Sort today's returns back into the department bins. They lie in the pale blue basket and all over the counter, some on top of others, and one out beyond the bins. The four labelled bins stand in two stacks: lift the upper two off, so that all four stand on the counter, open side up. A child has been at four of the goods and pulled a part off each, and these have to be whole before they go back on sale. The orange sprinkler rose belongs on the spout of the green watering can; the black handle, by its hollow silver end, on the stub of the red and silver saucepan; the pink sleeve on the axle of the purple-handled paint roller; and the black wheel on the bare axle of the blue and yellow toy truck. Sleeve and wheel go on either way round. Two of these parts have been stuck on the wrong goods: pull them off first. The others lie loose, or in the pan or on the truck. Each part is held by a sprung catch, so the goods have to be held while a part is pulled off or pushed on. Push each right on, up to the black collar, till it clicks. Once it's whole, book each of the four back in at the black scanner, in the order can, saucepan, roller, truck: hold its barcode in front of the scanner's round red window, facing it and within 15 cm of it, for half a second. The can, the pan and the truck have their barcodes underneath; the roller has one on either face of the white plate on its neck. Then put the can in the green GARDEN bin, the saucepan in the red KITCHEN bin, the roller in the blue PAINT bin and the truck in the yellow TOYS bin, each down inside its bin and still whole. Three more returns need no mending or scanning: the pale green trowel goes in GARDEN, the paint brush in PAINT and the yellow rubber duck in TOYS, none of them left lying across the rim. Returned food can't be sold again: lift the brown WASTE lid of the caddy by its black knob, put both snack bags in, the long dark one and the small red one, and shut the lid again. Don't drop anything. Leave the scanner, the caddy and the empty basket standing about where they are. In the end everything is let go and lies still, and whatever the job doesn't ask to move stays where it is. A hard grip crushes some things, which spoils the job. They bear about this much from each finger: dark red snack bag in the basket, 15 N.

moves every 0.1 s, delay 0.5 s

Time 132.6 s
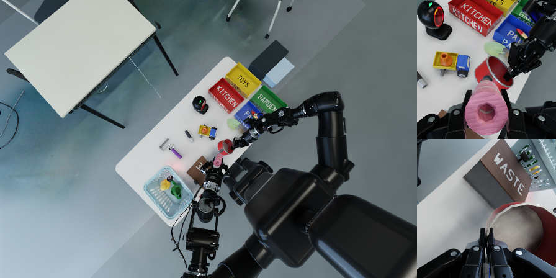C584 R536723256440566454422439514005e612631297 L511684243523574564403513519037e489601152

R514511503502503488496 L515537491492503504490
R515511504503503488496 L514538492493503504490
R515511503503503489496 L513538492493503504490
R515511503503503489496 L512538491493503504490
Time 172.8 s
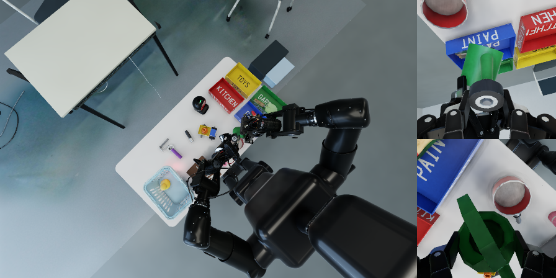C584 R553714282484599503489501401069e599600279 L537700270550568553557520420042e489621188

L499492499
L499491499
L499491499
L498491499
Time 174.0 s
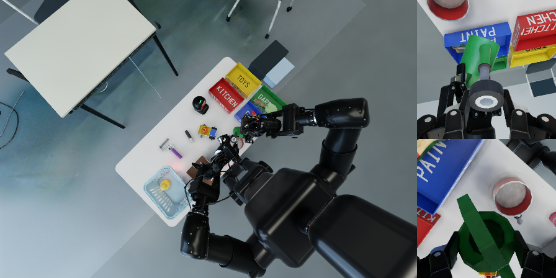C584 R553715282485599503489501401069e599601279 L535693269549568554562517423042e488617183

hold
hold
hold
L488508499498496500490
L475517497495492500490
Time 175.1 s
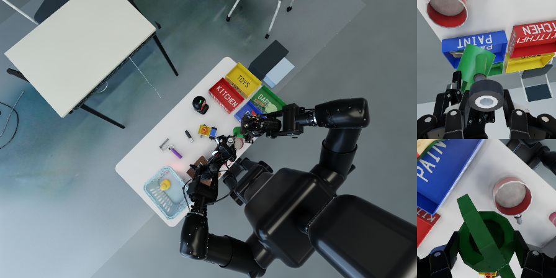C584 R553715282485599503489501401069e599601279 L529697268545571555567514427042e487618183

L479515496495493500490
L473519495494490500490
L468524494493489501490
L479517495495493500490
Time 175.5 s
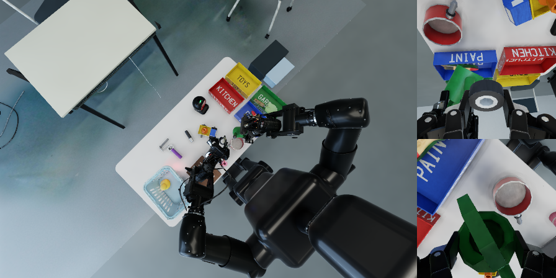C584 R553715282485599503489501401069e599601279 L520703267538575554575510434042e485620182

L480516496496493500490
L476520494494491500490
L470525492493490501490
L481517495496494501490
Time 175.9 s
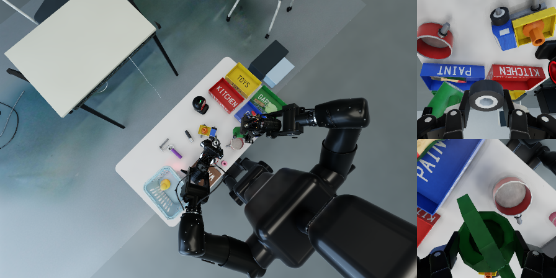C584 R553715282485599503489501401069e599601279 L510710265531579553582505444042e484622181

L482517495495493500490
L476520494494490500490
L470524492494489501490
L481517494496494501490
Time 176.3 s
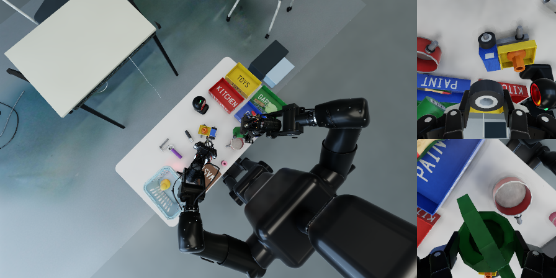C584 R553715282485599503489501401069e599601279 L500716263524583551589502454042e483625182

L482518494495493500490
L477522493494491500490
L472526491494490501490
L483518494496493501490
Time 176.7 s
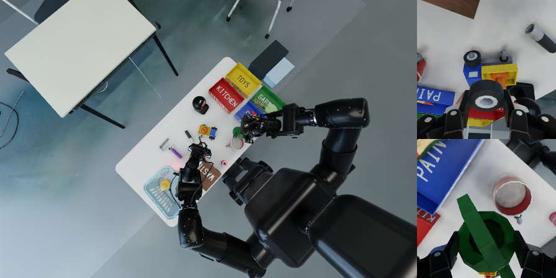C584 R553715282485599503489501401069e599601279 L490723262518586548594500465042e483629183

L484519494496493500490
L479524493495491500490
L474529490494490501490
L486520493496494501490
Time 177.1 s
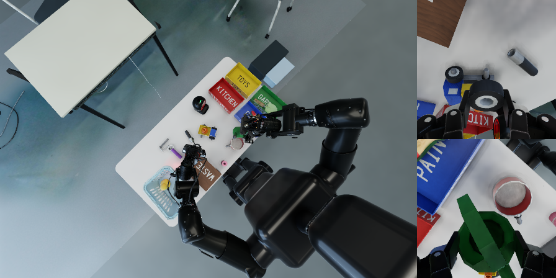C584 R553715282485599503489501401069e599601279 L481730260512589544597499476042e483634184

L490523494497495500490
L488531495497494500490
L490531493496495500490
L499530496498498500490
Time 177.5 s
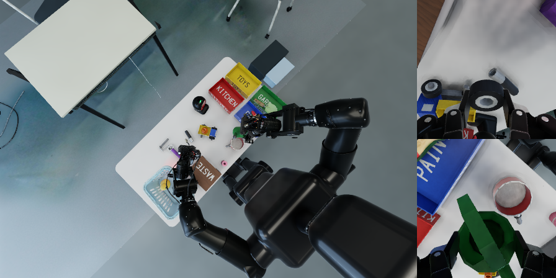C584 R553715282485599503489501401069e599601279 L472738257505592539599499488042e484640186

L502531498
L504527497
L504519498
L502509499499500500516
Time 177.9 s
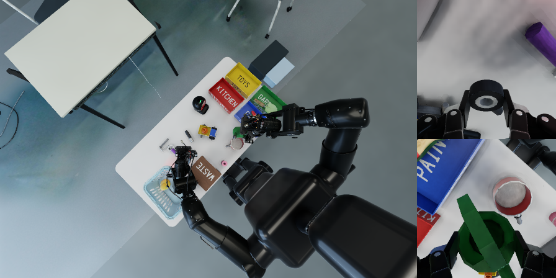C584 R553715282485599503489501401069e599601279 L466747256501593536600500497042e486649189

L502505499499500500516
L502502499499500500514
L502502499
L502502499
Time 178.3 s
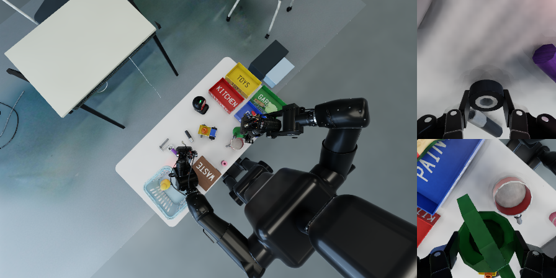C584 R553715282485599503489501401069e599601279 L465756255501594535600500498041e490658191

L501502499
hold
L500486496
L500471493
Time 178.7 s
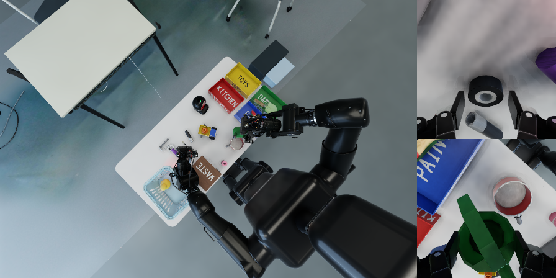C584 R553715282485599503489501401069e599601279 L465758255501594535600500499056e491660191

L496459493
L494458493e481463480
L496474496e489480486
L496489499
hold
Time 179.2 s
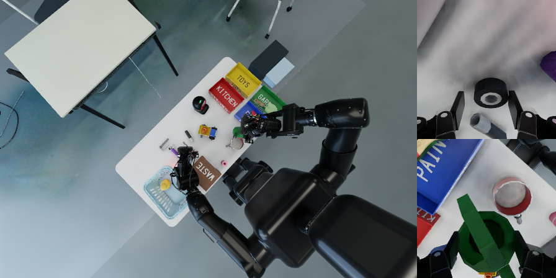C584 R553715282485599503489501401069e599601279 L467756254501594534600499498056e489657190

hold
hold
hold
hold
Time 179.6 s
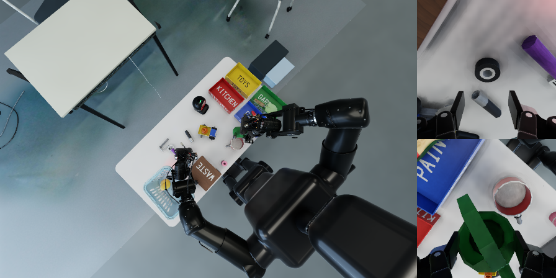C584 R553715282485599503489501401069e599601279 L466744252501594534600500498056e483645184

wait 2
L508494511508498500485
L517488522515496500485
L515491515511498500490
L516492514511497500500
L519489520515495501500
L517494511509498499500
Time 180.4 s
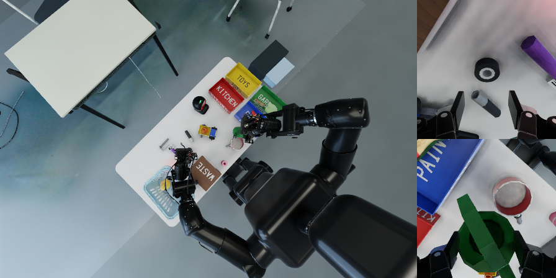C584 R553715282485599503489501401069e599601279 L466743253500593536600500499053e482644184

L517496510509497500500
L520491518515495502500
L530491520517495501500
L530492518517494501500
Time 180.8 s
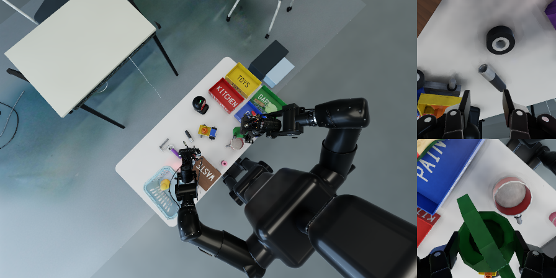C584 R553715282485599503489501401069e599601279 L472738261496584554600502504042e480644179

L532494519517494501500
L532496517515495500500
L523500510509497499500
L518502510507497500500
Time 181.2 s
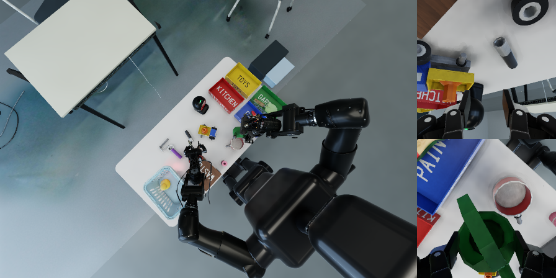C584 R553715282485599503489501401069e599601279 L479733268490572569599503511042e480646178

L515501512508497501500
L518503513507498500500
L513503509505498500500
L508505508503499500500
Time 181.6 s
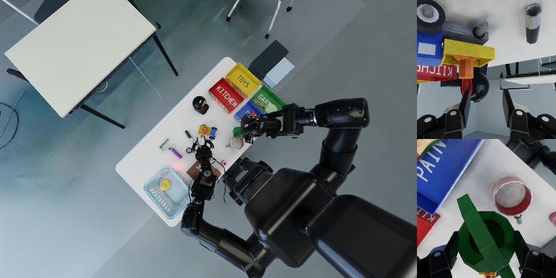C584 R553715282485599503489501401069e599601279 L489729276482554582598502520042e482654180

L503507507
L502507506501499500500
L502506505
L503507505
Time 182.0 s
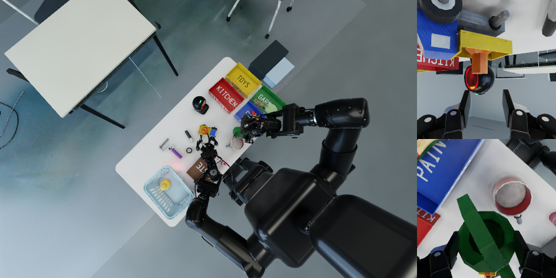C584 R553715282485599503489501401069e599601279 L494729280478545586597501525042e485660183

L502506506
L502505504
L502503502e502507498
L502502500e501506497
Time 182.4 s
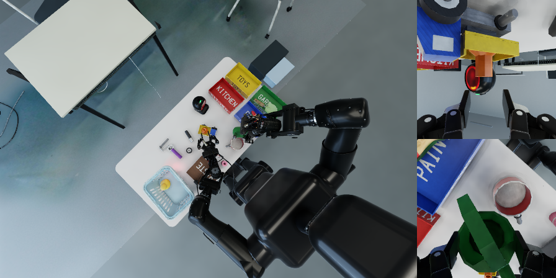C584 R553715282485599503489501401069e599601279 L494731283476543587597500526042e488663185

L500503498
L499502499
hold
hold
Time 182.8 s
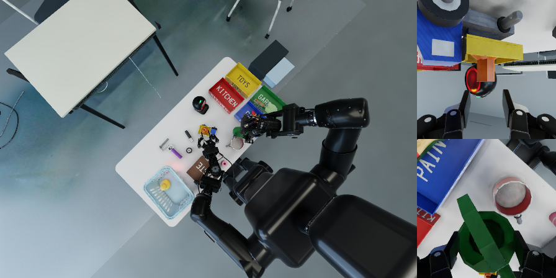C584 R553715282485599503489501401069e599601279 L495732285476543587597500526042e490665186

hold
hold
hold
hold
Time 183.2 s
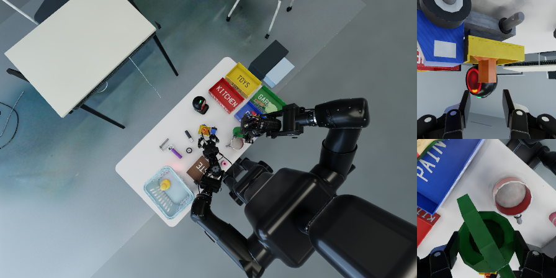C584 R553715282485599503489501401069e599601279 L495733285476543587597500526042e490666186

L499505505
L497510510
L496513511
L497514511
L499511509
L500508507
L500504504501500500460
L500502501501500500460e502506498
L501501500500500500471
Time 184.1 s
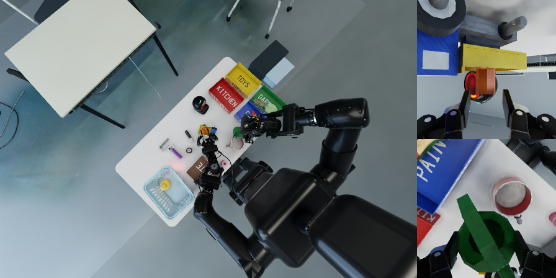C584 R553715282485599503489501401069e599601279 L493737289476543587597500526042e493669187

L499501499500499500476
L498501499500499500476
L499501499500500500476
L500491499
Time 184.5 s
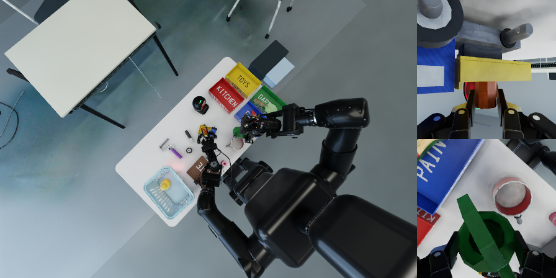C584 R553715282485599503489501401069e599601279 L493739291476542588597500526027e496672189

L500481499
L498472501
L497470502
L497481502
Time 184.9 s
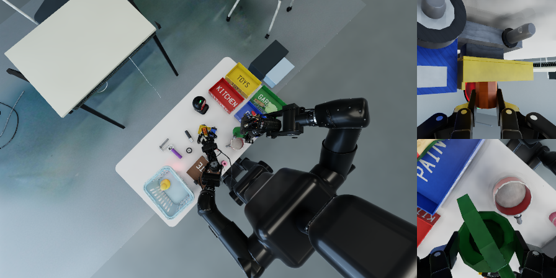C584 R553715282485599503489501401069e599601279 L493739291476542588597500526025e496672188

L497491501
L498497500
L499498501
L499498501
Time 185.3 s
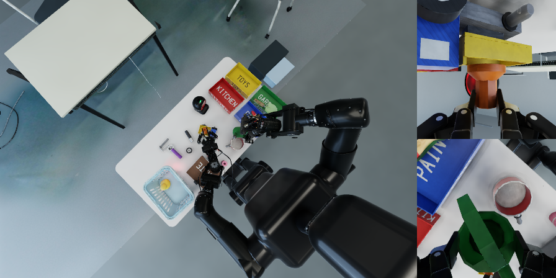C584 R553715282485599503489501401069e599601279 L494733290477543587597500526025e493668188

L499498501
L499498501
L500498501
hold
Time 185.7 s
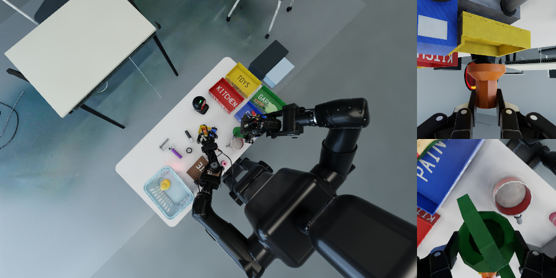C584 R553715282485599503489501401069e599601279 L493730291476542588597500526025e491666187

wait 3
R490495504502493504490
R479490508504486508490
R473486509504485510490
R473485509504485510490
R473484509505484510490
R473484510505484510490
